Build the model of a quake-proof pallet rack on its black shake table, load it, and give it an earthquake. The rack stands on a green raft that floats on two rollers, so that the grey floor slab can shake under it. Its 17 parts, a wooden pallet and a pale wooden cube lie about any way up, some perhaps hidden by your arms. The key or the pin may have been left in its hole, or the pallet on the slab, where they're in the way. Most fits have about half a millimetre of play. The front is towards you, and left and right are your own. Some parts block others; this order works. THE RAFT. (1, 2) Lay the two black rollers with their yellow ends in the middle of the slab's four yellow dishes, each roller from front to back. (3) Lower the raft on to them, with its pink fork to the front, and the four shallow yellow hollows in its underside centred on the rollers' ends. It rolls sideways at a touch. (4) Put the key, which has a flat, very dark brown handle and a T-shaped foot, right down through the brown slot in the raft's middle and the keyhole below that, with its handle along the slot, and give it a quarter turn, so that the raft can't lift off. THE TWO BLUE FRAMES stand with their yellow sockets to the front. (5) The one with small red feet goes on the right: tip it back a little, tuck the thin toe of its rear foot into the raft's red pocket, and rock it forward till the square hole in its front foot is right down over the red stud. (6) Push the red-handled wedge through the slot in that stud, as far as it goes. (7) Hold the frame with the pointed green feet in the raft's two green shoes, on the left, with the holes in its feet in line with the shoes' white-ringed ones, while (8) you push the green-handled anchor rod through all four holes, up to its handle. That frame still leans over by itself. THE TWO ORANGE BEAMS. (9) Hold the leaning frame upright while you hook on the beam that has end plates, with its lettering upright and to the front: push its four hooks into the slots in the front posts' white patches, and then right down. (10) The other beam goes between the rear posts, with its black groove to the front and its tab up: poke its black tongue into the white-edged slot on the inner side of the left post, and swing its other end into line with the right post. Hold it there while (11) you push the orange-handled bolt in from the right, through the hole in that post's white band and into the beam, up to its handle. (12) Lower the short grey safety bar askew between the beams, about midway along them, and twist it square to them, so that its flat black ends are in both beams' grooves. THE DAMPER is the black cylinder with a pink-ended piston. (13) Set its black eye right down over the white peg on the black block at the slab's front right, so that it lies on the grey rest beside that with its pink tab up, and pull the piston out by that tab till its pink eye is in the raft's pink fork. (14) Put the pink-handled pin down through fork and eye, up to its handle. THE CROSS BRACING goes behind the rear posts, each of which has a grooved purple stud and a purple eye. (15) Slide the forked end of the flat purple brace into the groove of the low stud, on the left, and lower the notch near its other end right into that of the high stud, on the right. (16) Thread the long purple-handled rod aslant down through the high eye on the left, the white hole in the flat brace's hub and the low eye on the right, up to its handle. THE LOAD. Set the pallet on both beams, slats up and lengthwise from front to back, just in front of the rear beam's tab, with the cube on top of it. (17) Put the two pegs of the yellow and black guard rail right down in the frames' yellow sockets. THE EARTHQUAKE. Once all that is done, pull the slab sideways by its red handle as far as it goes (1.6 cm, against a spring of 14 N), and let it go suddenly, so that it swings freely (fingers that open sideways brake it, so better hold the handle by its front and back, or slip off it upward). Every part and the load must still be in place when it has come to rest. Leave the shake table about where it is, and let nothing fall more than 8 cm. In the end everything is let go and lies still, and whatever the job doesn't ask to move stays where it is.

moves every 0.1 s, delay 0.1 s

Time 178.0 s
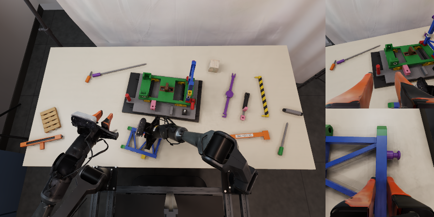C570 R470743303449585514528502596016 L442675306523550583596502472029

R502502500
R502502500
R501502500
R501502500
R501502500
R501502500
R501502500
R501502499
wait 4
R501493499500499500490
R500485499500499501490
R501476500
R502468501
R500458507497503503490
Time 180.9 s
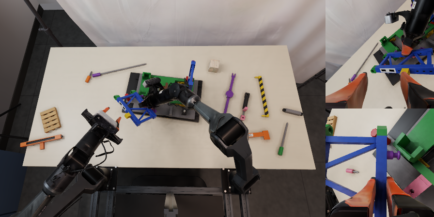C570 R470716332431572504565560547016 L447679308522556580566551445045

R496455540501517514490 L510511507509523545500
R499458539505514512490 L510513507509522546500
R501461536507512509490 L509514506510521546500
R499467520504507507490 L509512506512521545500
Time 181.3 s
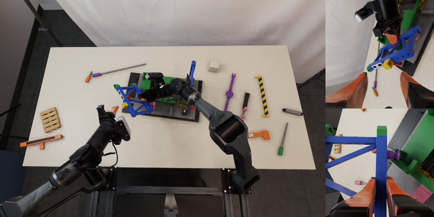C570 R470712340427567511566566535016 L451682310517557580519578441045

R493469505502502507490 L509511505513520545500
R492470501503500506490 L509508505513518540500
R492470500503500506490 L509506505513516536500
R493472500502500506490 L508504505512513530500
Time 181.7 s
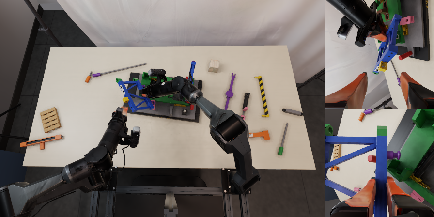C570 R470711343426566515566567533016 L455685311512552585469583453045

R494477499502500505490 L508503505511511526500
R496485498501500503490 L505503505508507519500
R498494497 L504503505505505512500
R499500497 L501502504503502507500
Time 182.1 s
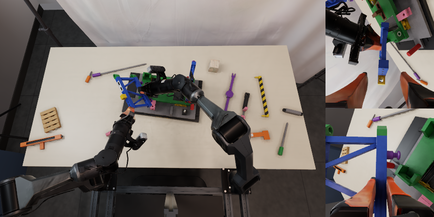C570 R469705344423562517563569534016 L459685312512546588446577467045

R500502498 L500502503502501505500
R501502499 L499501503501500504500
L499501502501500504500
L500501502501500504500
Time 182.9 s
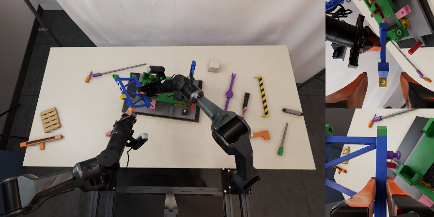C570 R468704344423562517563569535016 L459686313512545588442575469045

hold
hold
L499502505
L500505510
L501507514
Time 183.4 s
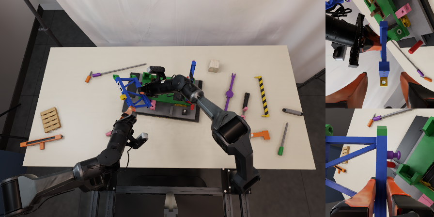C570 R468705344423562516563569534016 L459686314511545589441575470045

L502509516
L502509516
L502510516
L503507513
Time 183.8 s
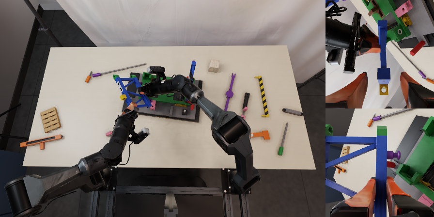C570 R468705344423562516563569534016 L460689319511545588440574470045

L502506511500500500500
L501503506
L501501503
hold
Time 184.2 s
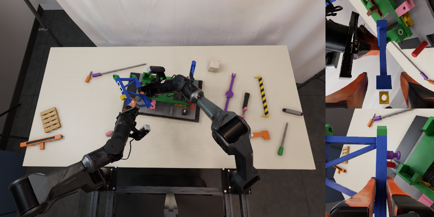C570 R468705344423562516563569534016 L460691323511545588439573470045

hold
L500499500500500498460
L500499500500500498460
L500500500500500498470
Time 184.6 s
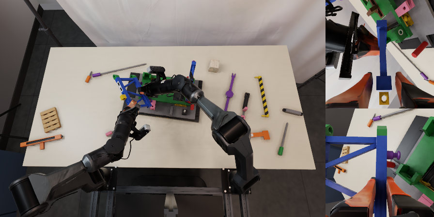C570 R469705344423562516563569534016 L460691323511546588439573470024

L500500500500500499483
L500500500500500499483
L500499500500500499483
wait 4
R499500499500500500514
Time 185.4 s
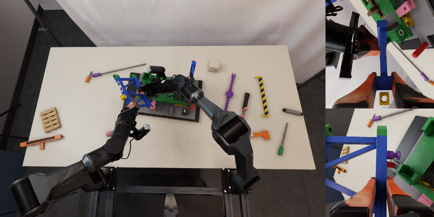C570 R469705344423562517564569534016 L460691323512545588439573470018

R499500499500500500514
R499500500500499500511
R499503499 L499498500
R500504500 L499497500
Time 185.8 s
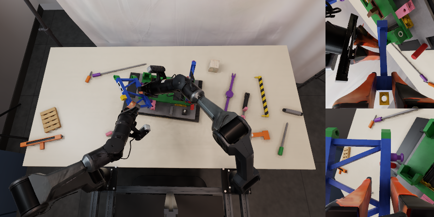C570 R469703344423561517563570535029 L460692323512546588440574470018

R500504500 L499498500
R500504501 L499498501
R500504501 L499498501
R500503501
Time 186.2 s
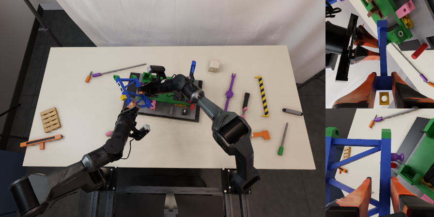C570 R468703344423561517563570535029 L460692323512546588440574470018

R500503501
R500502500
hold
hold
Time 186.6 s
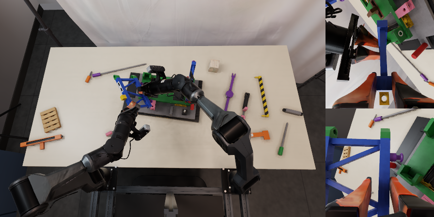C570 R468704344423562516563570535029 L460692323512546588439574470018

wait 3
R507496497501500499500
R514492495502499498500
R523485493
R529478493
R529474491506500496500
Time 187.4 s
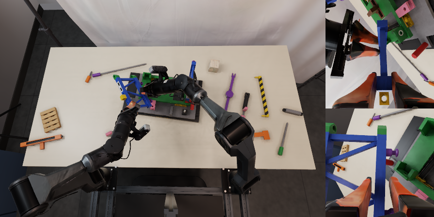C570 R473702343424563516564568536029 L460692323512546588439574470018

R528473488511500492500
R525476489521500486500
R523478492530501482500
R518477500538501483500
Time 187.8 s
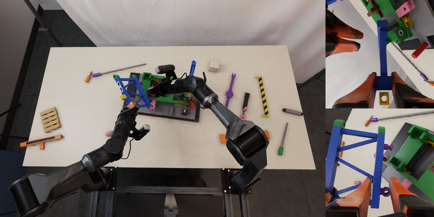C570 R482694339431568524570555546029 L460692323512546588439574470018

R514475505542501485500
R508471508544499492500
R505467508544497497500
R501466502543493503500
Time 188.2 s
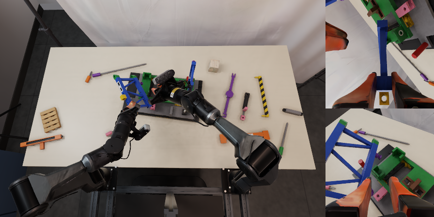C570 R486688340442562553575516564029 L460692323512546588439574470018

R498465495540490507500
R499468489535489510500
R501471486529489511500
R502476485522490512500 L496491500501495494490
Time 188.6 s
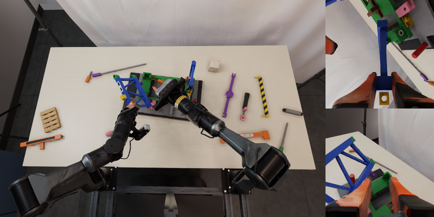C570 R487682340436538567569491572029 L460692323512546588439574470018

R504480486517491511500 L492481500501491488490
R503486492511494510500 L487473497500486478490
R501490497507496508500 L484470494499483471490
R500492499503498506500 L485471492495480463490
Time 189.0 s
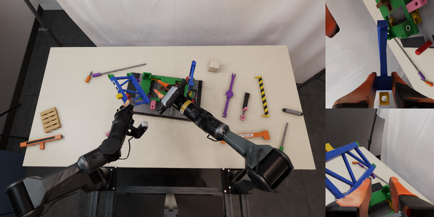C570 R488678336426518565562481576029 L457685323509543590454582466018

R500496499501499505500 L487473492493479458490
R500500499500500503500 L498477494490481454490
L508481496489484452490
L519486501487486452490
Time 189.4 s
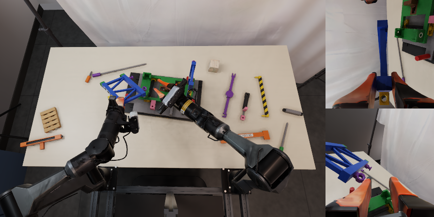C570 R488676336425514565562481576029 L453676320507545589503589455018

L528490505487488452490
L533490507488490455490
L536492508488492459490
L536491503489495465490
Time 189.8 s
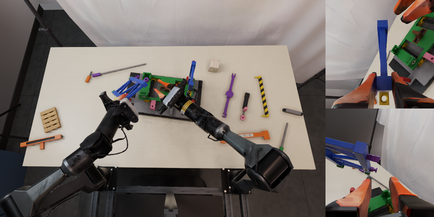C570 R488676336425513565563482576029 L458672321515550585548572449018

L535490499491497470490
L526494498493499479490
L519498499495500485490
L515500499497501491490
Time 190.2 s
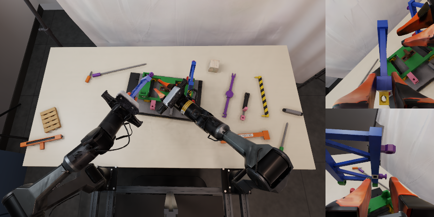C570 R488676336425513565563482576029 L466670321525553581572546448018

L512500500499501494490
L511499501500502496490
L510499501500502497490
L510499501501503498490
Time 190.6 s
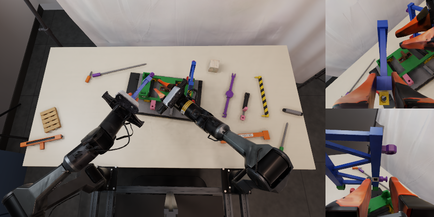C570 R488676336425513565563482576029 L467670321526554580575541448018

L510500501501503498490
L509500501501502498490
L507500500
L503500500
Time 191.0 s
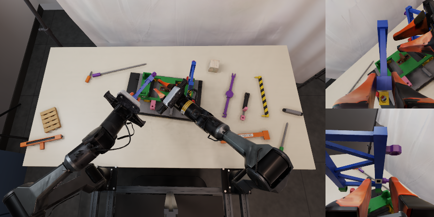C570 R488676336425513565563482576029 L469670321528553580575540447018

hold
hold
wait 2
R493498505
R486496510501500501500
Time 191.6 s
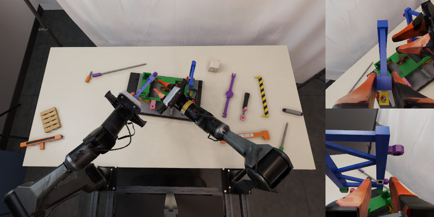C570 R488676336425513565563482576029 L469670321529552580575540447018

R481497515
R480499518500500500500
R484500516
R489501513
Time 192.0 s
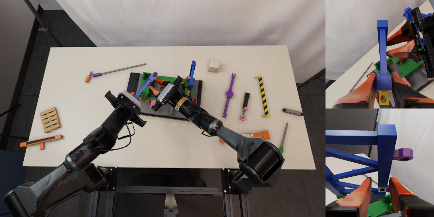C570 R482677340425512565563483576029 L469670321529552580575540447018

R494500508
R497499505
R498497503
R499496502
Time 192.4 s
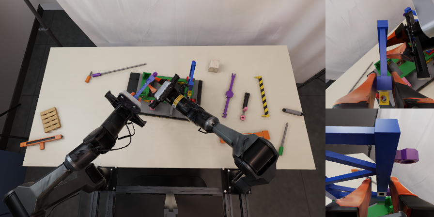C570 R480678342425513565563483576029 L469670321529552580575540447018

R499496502501500500472
R499497502501500500472
R499497501501500500486
R499497500501499500486
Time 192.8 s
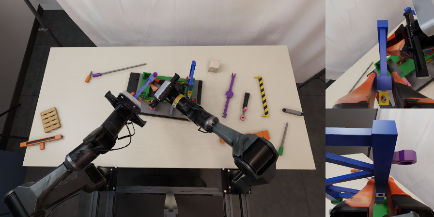C570 R481678343425513565563483576016 L469670321529552580575540447018

R499497500500499500486
R499498500
R499498500
R500498500
R500498500
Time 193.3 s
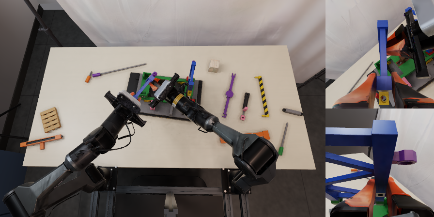C570 R480678343425513565562483576016 L469670321529552580575540447018

hold
hold
R500498500
hold
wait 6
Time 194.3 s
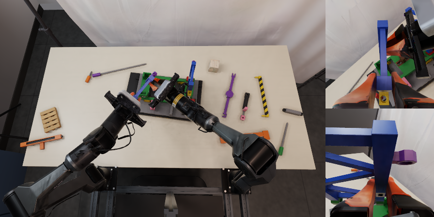C570 R480678343425513564562483576016 L469670321529552580575540447018

L501500500500501500514
L501500500500501500514
L501500500500501500511
L499501500498498498500
L498501500498498498500
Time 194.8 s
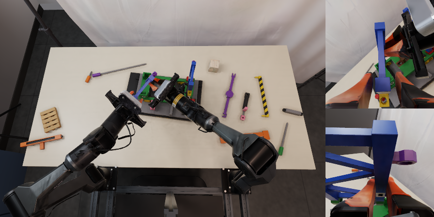C570 R480678343424513564562484577016 L470669321530552580572543446030

L498501500498498498500
L498501500
L498501501
L498501501
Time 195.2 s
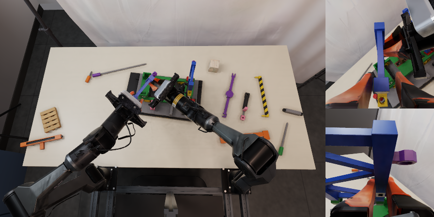C570 R480678343424513564562484577016 L470669321530552580573541446030

hold
hold
hold
hold
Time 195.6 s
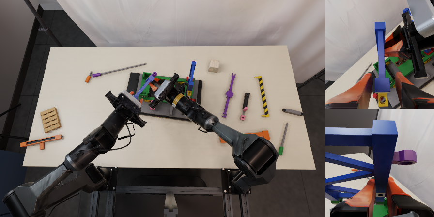C570 R480678343424513564562483577016 L470670321530552580574540446030

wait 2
L496496494
L491492488500499500500
L488486481501499501500
L487482477
L491481479
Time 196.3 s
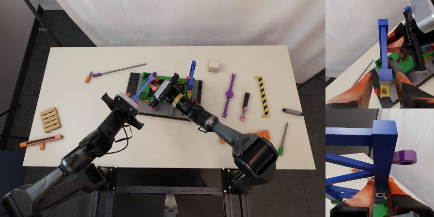C570 R480678343424513564562483577016 L467667317528553580575540447030

L493481481
L499479496501501502515
L503477510501501503515
L507473521502503505508
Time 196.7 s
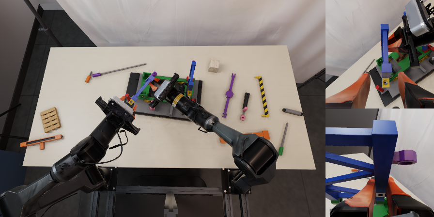C570 R480678343424513564562483577016 L465660313528552580575540448041

L508475526503504508500
L508478524504505508500
L507480521504504507500
R504497508501501500490 L509484517504504504500
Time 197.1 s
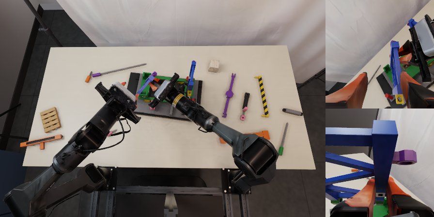C570 R480678343424513564562483577016 L467651321527552581571546447045

R508494516503502500490 L511488514504504501500
R511489528503504499490 L509495508503503501500
R512489535503505498490 L507497505502502500500
R510482531502504499490 L504498502
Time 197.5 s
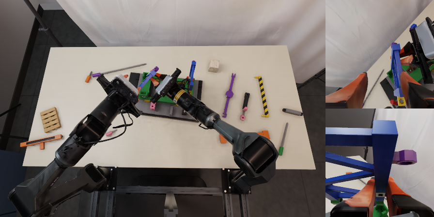C570 R482675347426510566564481575016 L469648325528550582569549446045

R509478524500504500490 L504499502
R507472512500502504490 L504499502
R507468504501501506490 L503499502
R506478500500500505490 L502499502
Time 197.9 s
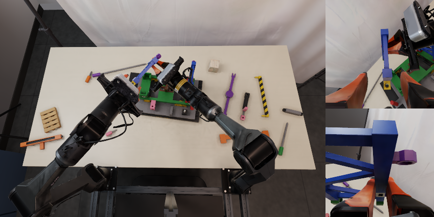C570 R484665356428505569567480571016 L469648325529550582569549446045

R504487499499501503490 L502499501
R503497500
R502501501
R502501500
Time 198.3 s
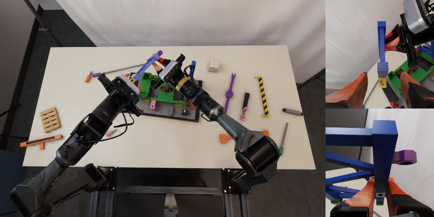C570 R485660355428501569568482571016 L470648325529549582568549446045

R502501500
hold
hold
hold
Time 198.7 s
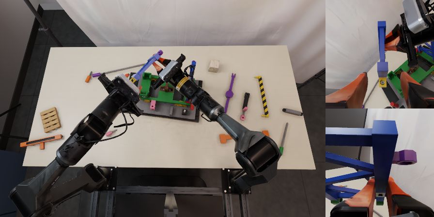C570 R485660356428502570568482571016 L470648325529549582568549446045

L501506506
L503513512499499500500
L505516517
L507519519
